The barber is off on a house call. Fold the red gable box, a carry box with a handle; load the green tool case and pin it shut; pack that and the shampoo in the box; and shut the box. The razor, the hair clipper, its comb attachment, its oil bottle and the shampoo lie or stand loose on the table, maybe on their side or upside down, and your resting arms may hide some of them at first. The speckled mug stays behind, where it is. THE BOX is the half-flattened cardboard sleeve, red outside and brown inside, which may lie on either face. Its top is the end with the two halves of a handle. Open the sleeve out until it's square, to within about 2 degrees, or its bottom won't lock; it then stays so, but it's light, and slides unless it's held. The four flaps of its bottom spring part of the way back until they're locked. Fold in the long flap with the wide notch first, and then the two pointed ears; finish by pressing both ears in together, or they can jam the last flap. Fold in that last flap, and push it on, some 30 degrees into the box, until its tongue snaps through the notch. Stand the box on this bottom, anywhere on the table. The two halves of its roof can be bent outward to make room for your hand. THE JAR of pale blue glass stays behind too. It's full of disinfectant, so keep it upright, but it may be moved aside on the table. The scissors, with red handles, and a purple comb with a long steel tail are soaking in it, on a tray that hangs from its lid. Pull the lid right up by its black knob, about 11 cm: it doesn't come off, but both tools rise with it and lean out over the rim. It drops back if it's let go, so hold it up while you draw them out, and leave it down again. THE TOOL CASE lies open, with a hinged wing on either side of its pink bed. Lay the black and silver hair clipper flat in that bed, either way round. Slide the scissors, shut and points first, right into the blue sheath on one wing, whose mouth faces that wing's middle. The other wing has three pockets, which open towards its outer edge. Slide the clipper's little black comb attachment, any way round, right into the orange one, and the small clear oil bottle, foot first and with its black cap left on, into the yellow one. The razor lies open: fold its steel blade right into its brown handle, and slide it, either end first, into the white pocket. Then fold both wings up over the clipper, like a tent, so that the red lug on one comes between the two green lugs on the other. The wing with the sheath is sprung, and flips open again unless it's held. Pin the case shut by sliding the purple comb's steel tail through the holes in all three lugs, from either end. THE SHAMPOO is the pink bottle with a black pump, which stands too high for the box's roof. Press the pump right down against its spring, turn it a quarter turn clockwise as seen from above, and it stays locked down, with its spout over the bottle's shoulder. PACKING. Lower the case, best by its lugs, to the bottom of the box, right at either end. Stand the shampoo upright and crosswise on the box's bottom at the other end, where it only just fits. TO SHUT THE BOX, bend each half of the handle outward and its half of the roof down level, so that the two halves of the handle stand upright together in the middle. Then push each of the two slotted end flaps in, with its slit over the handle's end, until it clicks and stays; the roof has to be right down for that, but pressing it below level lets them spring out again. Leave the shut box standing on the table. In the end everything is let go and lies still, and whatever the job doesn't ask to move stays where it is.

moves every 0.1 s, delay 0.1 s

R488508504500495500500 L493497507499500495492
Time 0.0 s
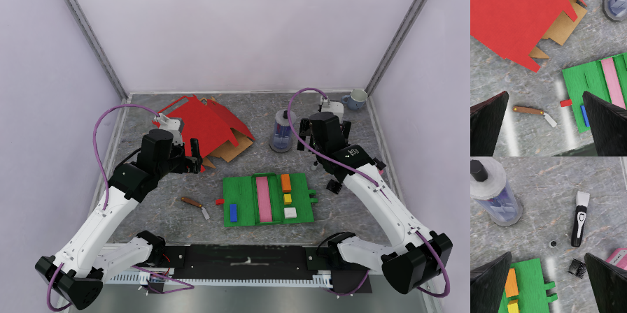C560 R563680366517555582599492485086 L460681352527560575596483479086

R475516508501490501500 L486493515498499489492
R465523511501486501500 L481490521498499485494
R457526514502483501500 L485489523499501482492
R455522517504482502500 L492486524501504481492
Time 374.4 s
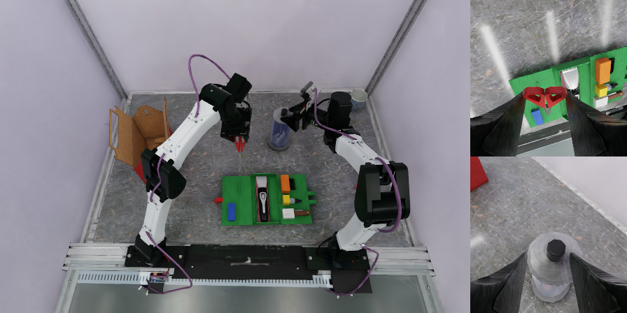C560 R542688398423518561562501578049 L500699376521595522597482484045

R536470473 L474559473464490517490
R524472477503499499500 L474559472465491518490
R510483483502498499500 L474558470466491517490
R501496490 L478543472472493515490
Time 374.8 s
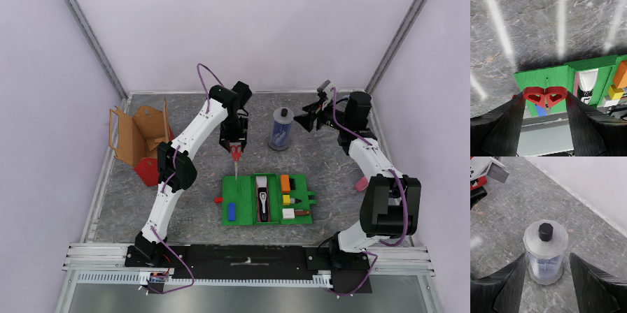C560 R552679393424516564564499577049 L496715374509600499599491494045

R499503494 L481538474477493512490
R499502495 L483534475480494511490
R500501496 L484530476482495510490
R500500497 L485536476484496510490
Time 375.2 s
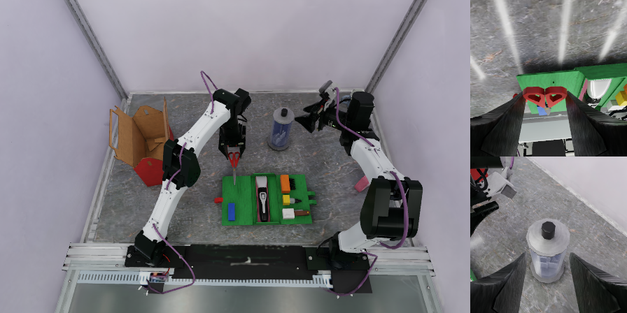C560 R551681392424517562563501578049 L494721371505599490600494498045

R500499498 L486537479488496509490
R500497498 L488531482490497508490
R500496499 L491521483493497506490
R500496500 L494511485496497504490
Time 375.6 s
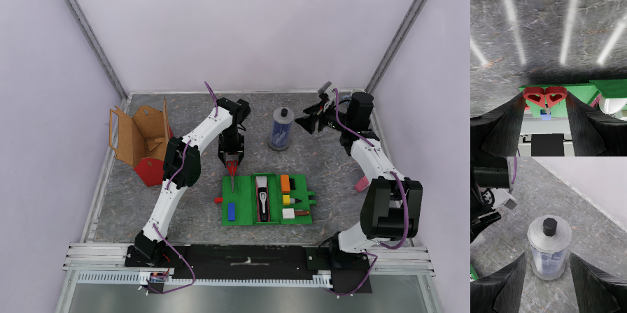C560 R551681391424518562563500578049 L492731369502599484600498499045

R500497500 L492508483496497505490
L491503481495497505490
L492498482496498504490
L492496480495498504490
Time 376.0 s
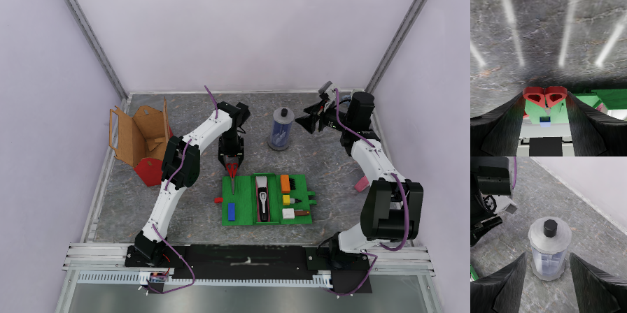C560 R551680391424518562563500578049 L492734368502599485600498500045

L492497477495498505490
L493498475494499505490
L493499475494499505490
L493498478494499505490
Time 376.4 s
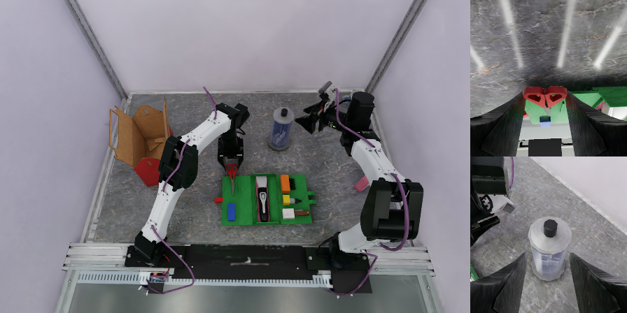C560 R551680391424518562563500578049 L492733366502599486600498500045

L493498481494498505490
L492498482494498505490
L492498482493498506490
L491498481493499506490
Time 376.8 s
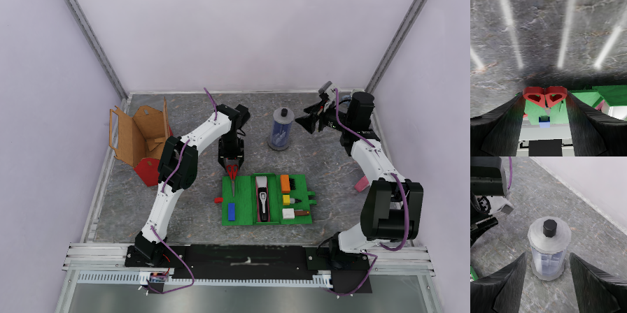C560 R551680391424518562563500577049 L492733365503599486600497501045

L492498483493499505490
L492499485494499505490
L493498489495499504490
L495498494497500503490
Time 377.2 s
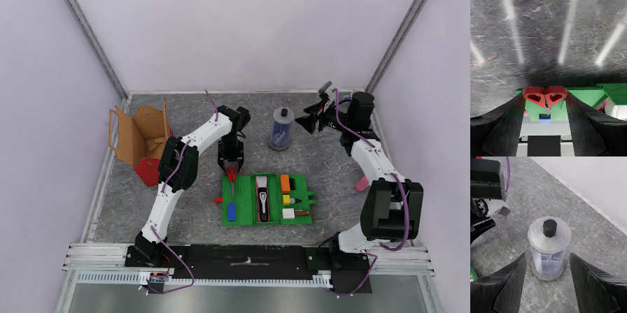C560 R551680391424518562563500577049 L491733362500598482600501502045

L497498497
hold
L501500502
L502500503
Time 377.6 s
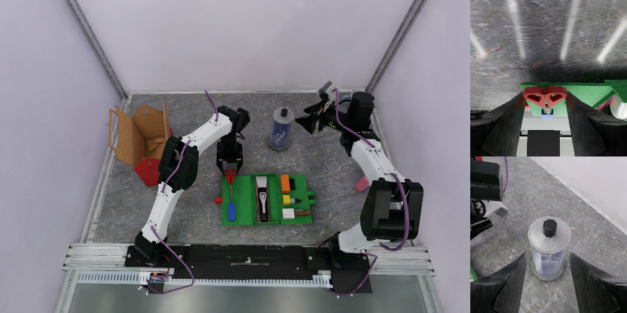C560 R551680391424518562563500577049 L490733361498598479600502502045

L502500503
L502500503
L502500503
L502500503
L501500502
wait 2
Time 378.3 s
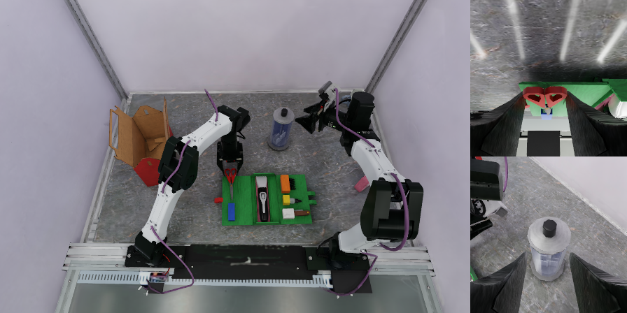C560 R551680391424518562563499577049 L490732361499598480600502502045

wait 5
L500502500
L499504499501500500490
L499505498
L498505496501500500490
L498503496
L499499498
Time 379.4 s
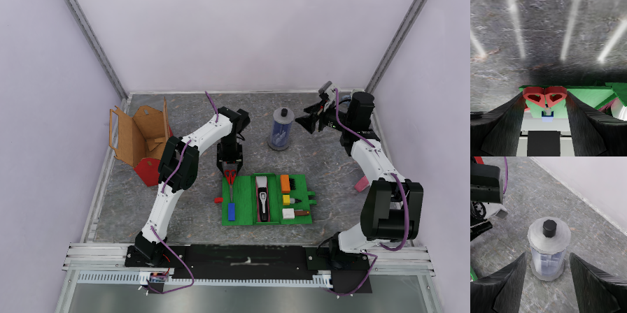C560 R551680391424518562563499577049 L490734360498598479600503502045

L500497500
L500497500
L499498499
L499498499
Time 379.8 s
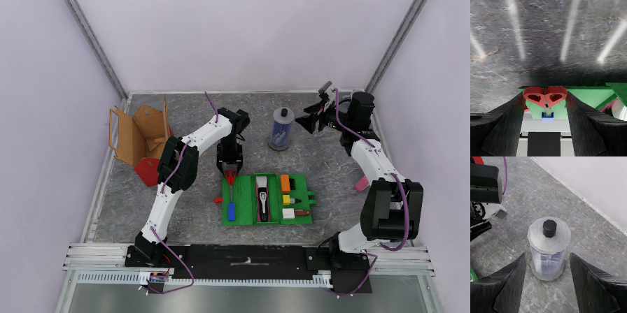C560 R551680391424518562563499577049 L490734360499598480600502502045

L499498499
hold
hold
hold
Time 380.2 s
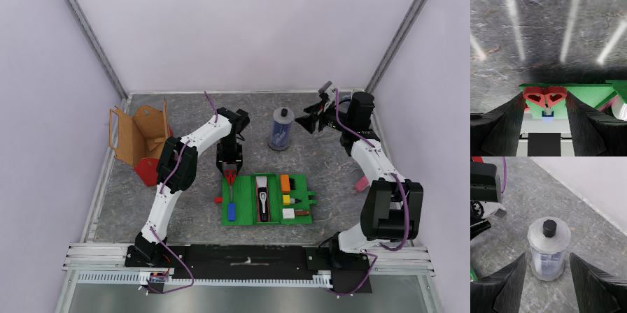C560 R551680391424518562563499577049 L490733360499598481600502502045

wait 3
L500502500
L500504500
L500504500
L500503500
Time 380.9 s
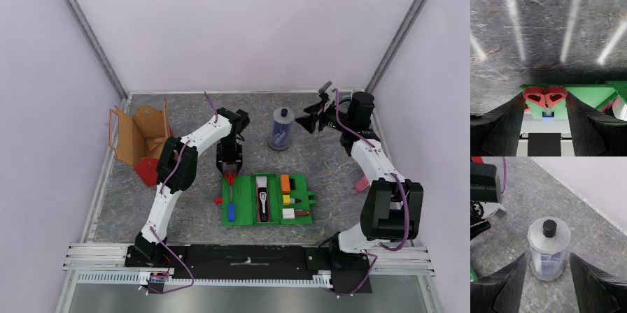C560 R551680391424518562563499577049 L490734360499598481600502502045

L501502499
L501501497
L501501496
L500500495
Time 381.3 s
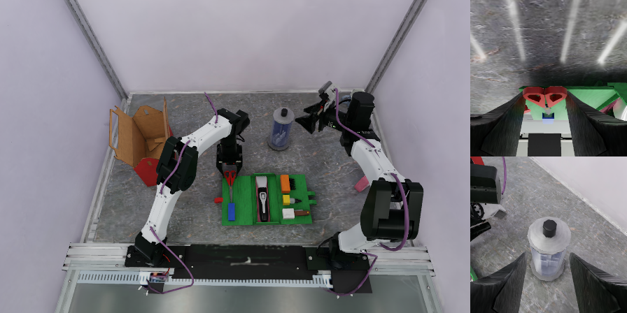C560 R551680391424518562563499577049 L490735359498598481600502501045

L501499495
L501499495
L501498494
L501498492
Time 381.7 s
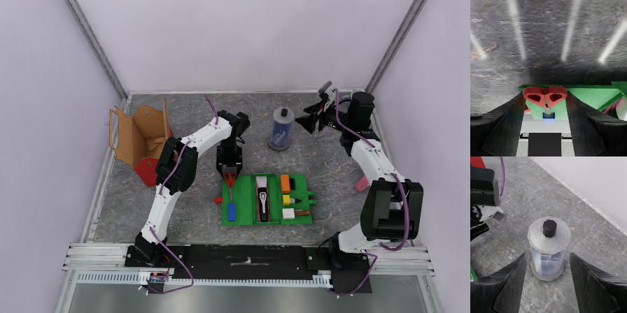C560 R551680391424518562563499577049 L489735358498598481600502501045

L501498491
L501498491
L502498494
L502498495
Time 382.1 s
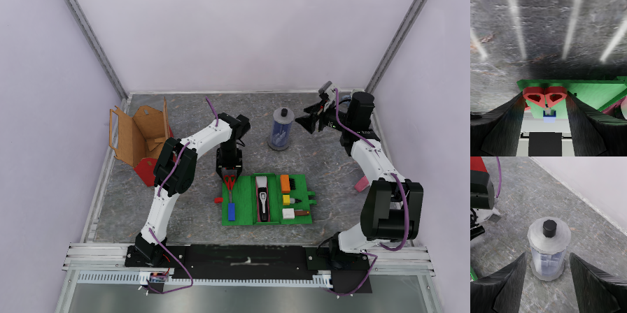C560 R551680391424518562563499577049 L489735355498598481600503501045

L502498494
L502499495
L502498497
L502498500
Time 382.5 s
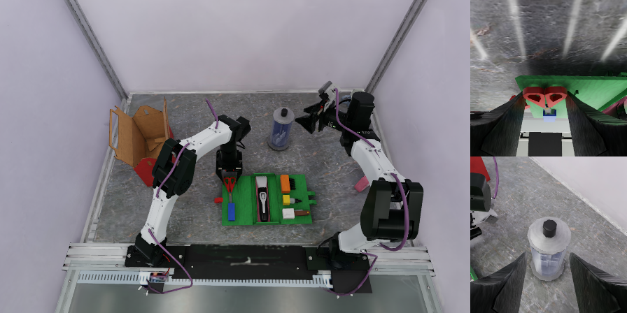C560 R551680391424518562563499577049 L489735353498598481600503501045

hold
hold
hold
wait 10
L500500500500500500514
